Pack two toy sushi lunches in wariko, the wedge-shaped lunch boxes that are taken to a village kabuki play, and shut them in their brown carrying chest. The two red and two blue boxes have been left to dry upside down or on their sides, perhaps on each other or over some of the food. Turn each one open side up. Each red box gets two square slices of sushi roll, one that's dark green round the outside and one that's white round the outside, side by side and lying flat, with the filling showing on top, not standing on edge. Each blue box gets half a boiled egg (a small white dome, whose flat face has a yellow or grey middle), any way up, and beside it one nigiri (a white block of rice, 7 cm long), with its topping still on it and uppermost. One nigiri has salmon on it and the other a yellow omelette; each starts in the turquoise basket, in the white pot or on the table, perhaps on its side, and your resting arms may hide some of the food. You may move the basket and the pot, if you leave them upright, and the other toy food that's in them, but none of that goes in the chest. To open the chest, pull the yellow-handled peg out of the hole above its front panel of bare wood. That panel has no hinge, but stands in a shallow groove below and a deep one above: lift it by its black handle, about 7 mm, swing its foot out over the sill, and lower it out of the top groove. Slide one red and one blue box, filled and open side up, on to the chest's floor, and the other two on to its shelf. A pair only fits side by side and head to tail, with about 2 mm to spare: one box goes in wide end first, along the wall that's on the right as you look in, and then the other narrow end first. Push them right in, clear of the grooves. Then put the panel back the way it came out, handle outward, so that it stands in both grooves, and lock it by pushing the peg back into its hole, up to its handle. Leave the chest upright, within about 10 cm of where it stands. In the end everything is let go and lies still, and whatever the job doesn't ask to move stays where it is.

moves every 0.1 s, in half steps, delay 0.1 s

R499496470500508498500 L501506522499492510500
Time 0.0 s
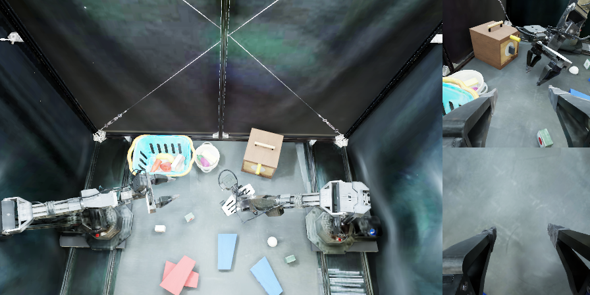C564 R508796335461585535576508564062 L461756334595519526528487405062

R497492442500516498500 L501510544498484518500
R490488431500516500500 L504504550498484518500
R483482425502516502500 L502502550496484519500
R485480425502520500500 L500502552496484519500
R485478417502520500500 L498502555496482521500
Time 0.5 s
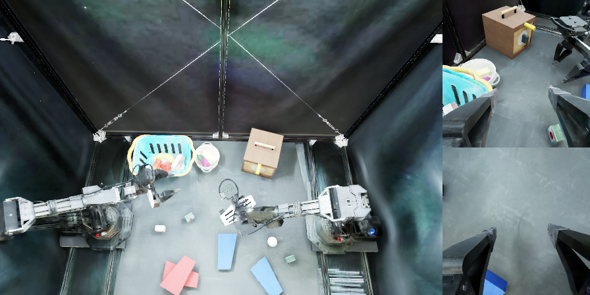C564 R509795324468586539584506554062 L460759341589531533538488408062

R485482437500512500500 L501498540500488514500
R487484437500514500500 L496498539498488514500
R487484435500520502500 L493498543496486517500
R486486417500524502500 L490498551496484521500
R488488433500514502500 L494496537498488514500
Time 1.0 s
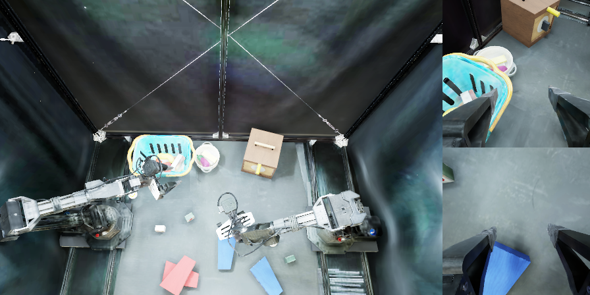C564 R508794310476587544591504542062 L459761350579545540549491413062

R488490433500514500500 L492494535498488514500
R488492431500520500500 L488496538496488517500
R487494419500524500500 L483496546494484519500
R490492433500514502500 L488496536495488513500
R491496435500514502500 L486494532493488513500
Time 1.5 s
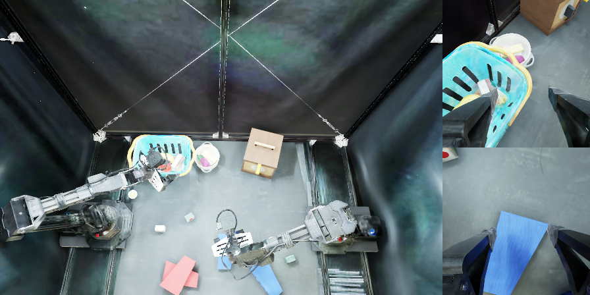C564 R507794295484587547596502529062 L456763357568557545558494419062

R488500429500520502500 L482494532492488517500
R489504419500524500500 L478492539490486519500
R491498435500514502500 L485492530493490513500
R491500435498514502500 L483490528493490513500
R490502429498520502500 L479490529492490515500
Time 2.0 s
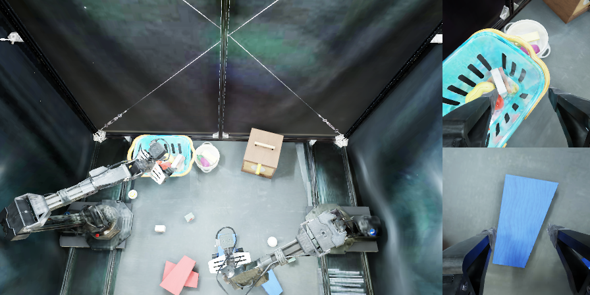C564 R506797281492587549599500517062 L452764362557569545565496424062

R491506419500524500500 L472492533490488519500
R493500434500514502500 L481490524493490513500
R493500434500514502500 L473488525490488515500
R490500431498520502500 L463486528484486522500
R492498449500516502500 L449484530477482527500
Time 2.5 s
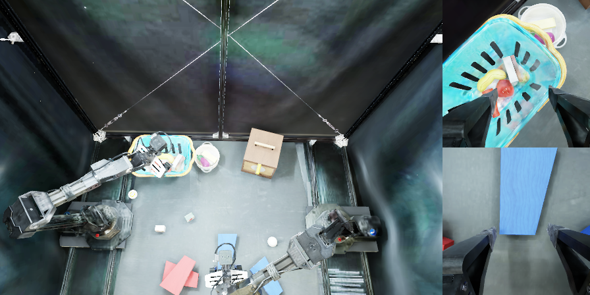C564 R505800268500587550600498503062 L446764367543580542571499430062

R496490466498506504500 L445480526475482527500
R494484487 L444476520473482527500
R493484495 L443474515471484527500
R493484495 L445470508469486526500
R495484494 L444466502468486524500
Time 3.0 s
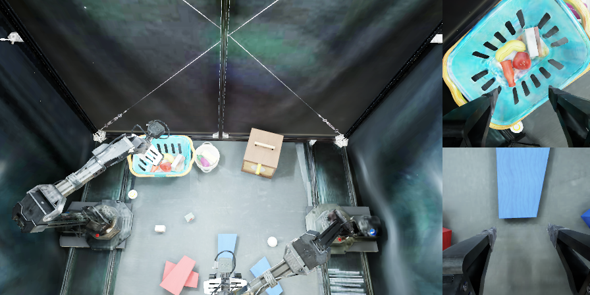C564 R506802263503587550600498499062 L434762370519594527580501439062

R495484494 L447462498470488520500
R494484497 L455462497474490515500
R494484497 L461466496479492512500
R494484497 L476474499487494508500
R496484496 L482476498491496505500
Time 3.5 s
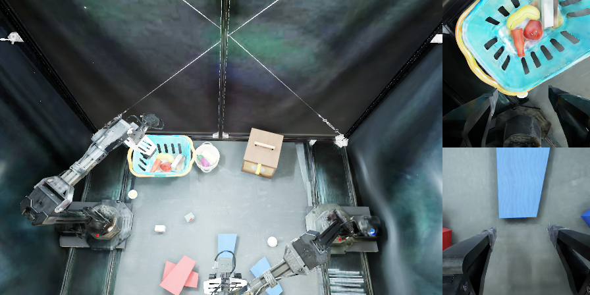C564 R505802263502587550600498499062 L424756369504600507584500446062

R496484496 L484478498490498503500
R496484496 L484478500490498503500
R496484496 L486478500492498503500
R496484496 L486478500494498503500
R496484496 L486478500494498503500
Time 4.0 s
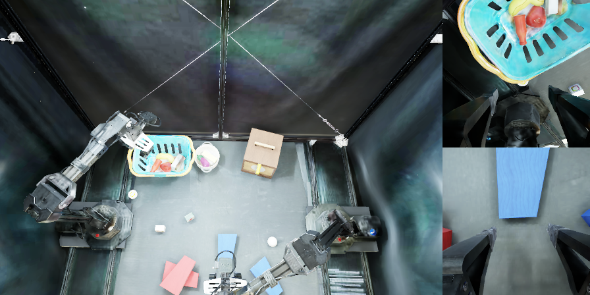C564 R505802263502587550600498498062 L421754368500600499585499448062

R496484496 L486480500494498503500
R496486496 L490484501
R498490496 L496488502
R500494498 L498488504
R500494498 L498488504
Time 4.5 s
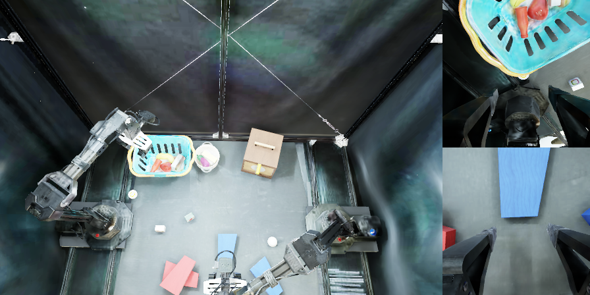C564 R505801263502587550600499498062 L420752368498600494586499449062

R500494498 L498490502
R500494498 L498490504
R500494498 L498490504
R500494498 L498490504
R500496498 L498490504
L498490504
L498490504
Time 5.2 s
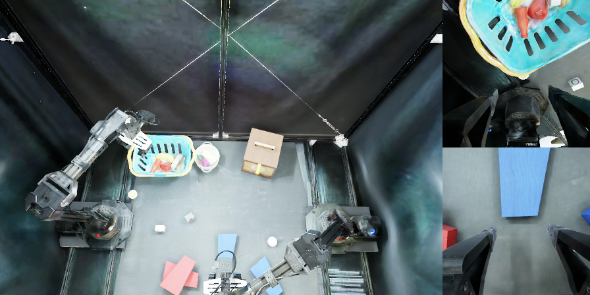C564 R505800263501587549600500498062 L420752368498600494586499448062

L498490504
L498492502
L500494500
L500496500
L500496500
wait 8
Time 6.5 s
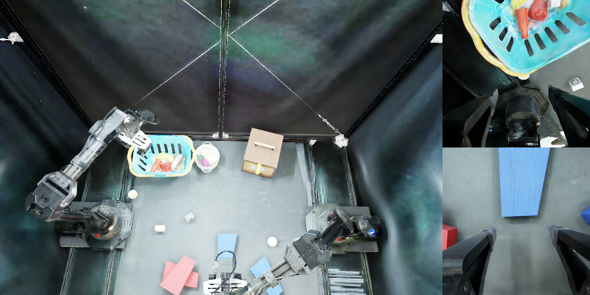C564 R505800263501587549600500498062 L419751368499600495586499448062

hold
R496496504512500499500
R497492506524500499500
R500516504522500498500
R504540500514500496500
R502548502506500497500
R500536504
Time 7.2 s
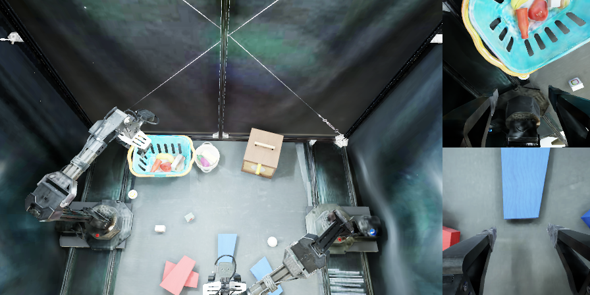C564 R504799263500582557600501498062 L419751368499600495586499448062

R502534504
R507536505
R507540507504500496500
R507540507506500495500
R509542507506500495500
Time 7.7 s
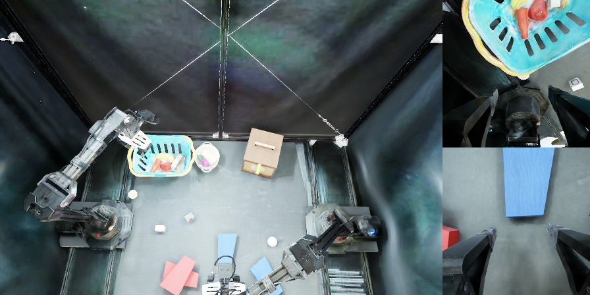C564 R503802263499582557600502498062 L419751368499600495586499448062

R509540507506500495500
R509534507504498496500
R509528507503498494500
R509524505503500494500
R511522507505500493500
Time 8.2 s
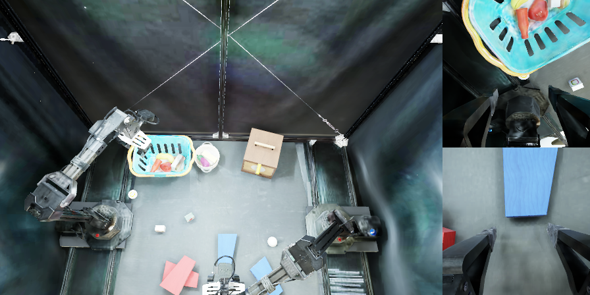C564 R503805263499582557600502498062 L419751368499600495586499448062

R509520507504500496500
R507520505
R507518505
R509518505504500496500
R509518505504500496500
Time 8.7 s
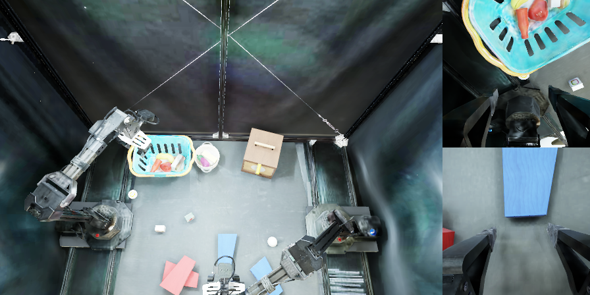C564 R503806263499582557600502498062 L419751368499600495586499448062

R509518505504500496500
R509518505504500496500
R509518505504500496500
R507516505
R504512504
R502506502
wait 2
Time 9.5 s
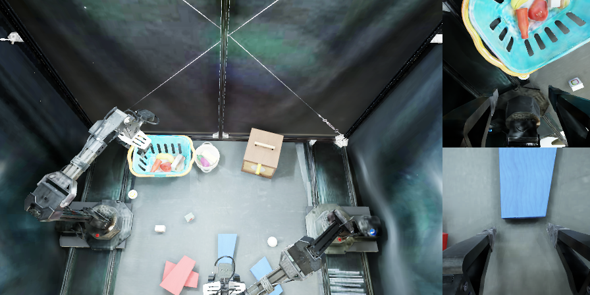C564 R504808263501581558600500498062 L419751368499600495586499448062

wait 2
R504502514
R505502526
R502500536
R501494540
R496492535
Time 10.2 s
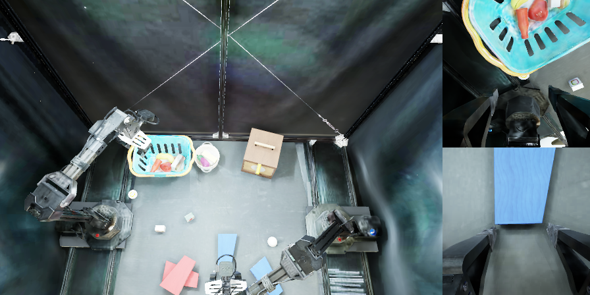C564 R506810266500581559600499500062 L419751368499600495586499448062

R495492525
R494492515
R495492511
R495492511
R497494508
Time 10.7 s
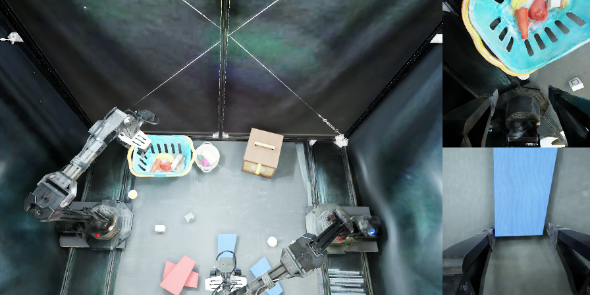C564 R506810269501581559600500499062 L419751368499600495586499448062

R498494504500500500492
R500492498500500500492
R499492494500498502484
R497492494500498502484
R497494494500498500484
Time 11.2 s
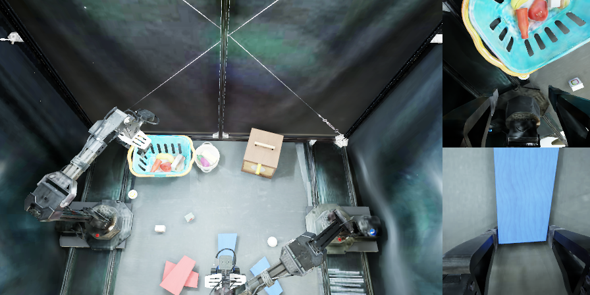C564 R506810270502581559600499498053 L419751368499600495586499448062

R499494494500498500492
R497492494500498502492
R497464494498498502492
R497436494
R494412501500492498490
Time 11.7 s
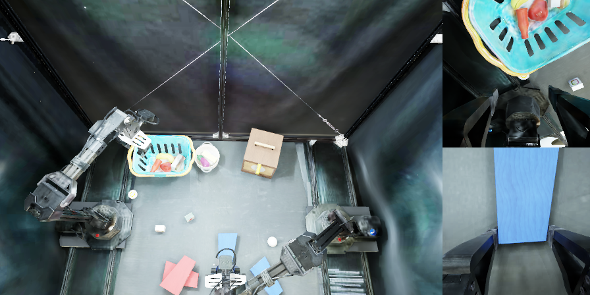C564 R506808271502581559600499498053 L419751368499600495586499448062

R491404507502486496490
R484422520505476489490
R481442530507468487490
R482458536508464483490
R484462538510462483490
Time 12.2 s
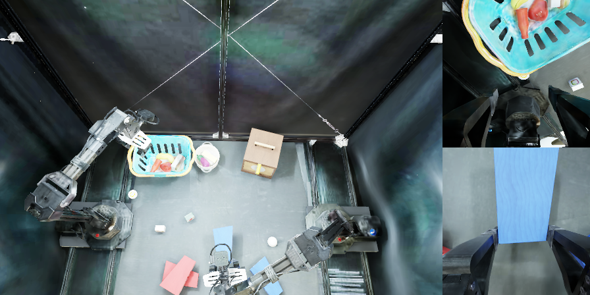C564 R504794275500579562598489514053 L419751368499600495586499448062

R488464538512462481490
R488466538512462481490
R488464538512464479490
R488466538512464479490
R488464540512466479490
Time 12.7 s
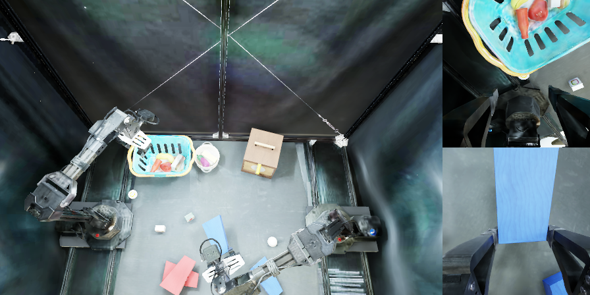C564 R502788283495574567586469540053 L419751368499600495586499448062

R488464538512466479490
R490464537514466478490
R490464537514466478490
R490464537514466478490
R492464537516468478490
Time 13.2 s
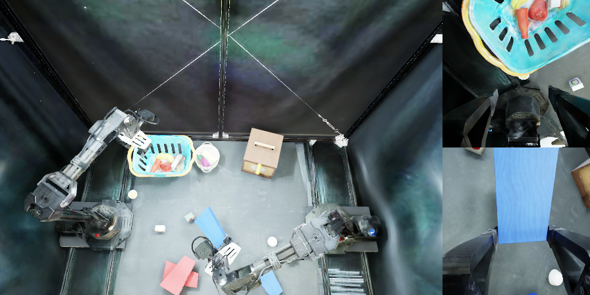C564 R501783292492569572565449557053 L419751368499600495586499448062

R492464537515468476490
R492464535515468476490
R492464535515470474490
R492464535515470474490
R494466535515472474490
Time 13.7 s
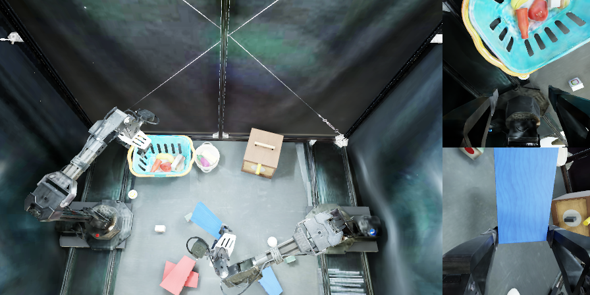C564 R500777300488563577536431563053 L419751368499600495586499448062

R494468535517472476490
R492470535517472474490
R490472535517470474490
R490476539517472474490
R488478540517474474490
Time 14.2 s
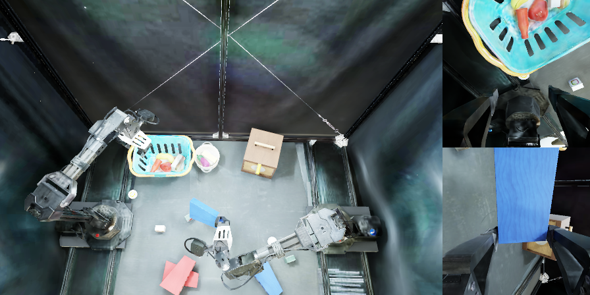C564 R500773309485557581504419558053 L419751368499600495586499448062

R488482538517474472490
R488484538517474472490
R488488540517474470490
R486492538519474470490
R488494540519474470490
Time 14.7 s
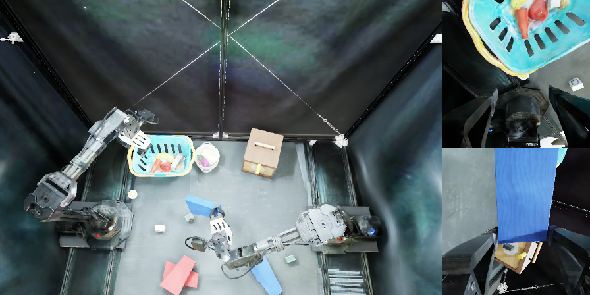C564 R498771318482550584473415545053 L419751368499600495586499448062

R488494536517474470490
R488494536517476470490
R488492536519476470490
R490494535519476470490
R490494533517478470490
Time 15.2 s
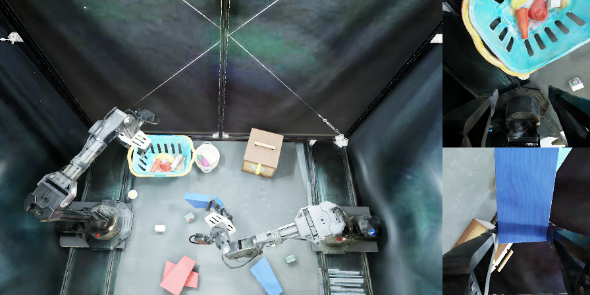C564 R497771327478544587444421526053 L419751368499600495586499448062

R490494533516478468490
R491494531518478468490
R491498529518478468490
R491496529518478468490
R491498529516478466490
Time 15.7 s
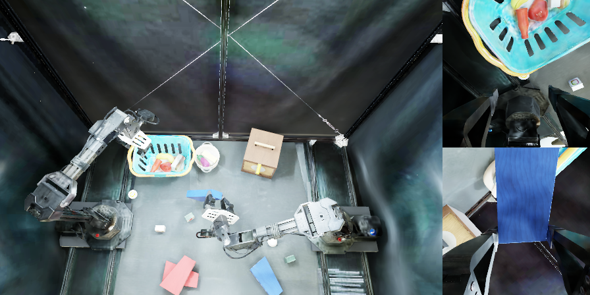C564 R496772335475539588422438506053 L419751368499600495586499448062

R493498529516478466490
R493500529518478466490
R493500527518480466490
R495500525518480466490
R495502523516480466490
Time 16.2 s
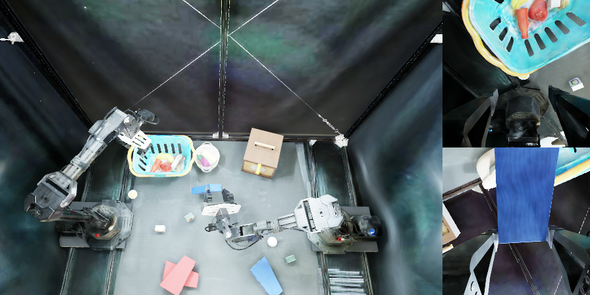C564 R495772342471536589409462486053 L419751368499600495586499448062

R496500515512486479490
R496500515510488481490
R495500511510488479490
R495502513511486477490
R497500508508490485490
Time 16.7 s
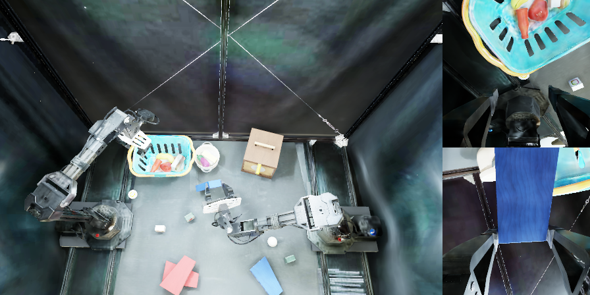C564 R495773346469534589405482474053 L419751368499600495586499448062

R497498508508490485490
R497500508510488481490
R497502510512488479490
R497500508508492485490
R496498500503496494490
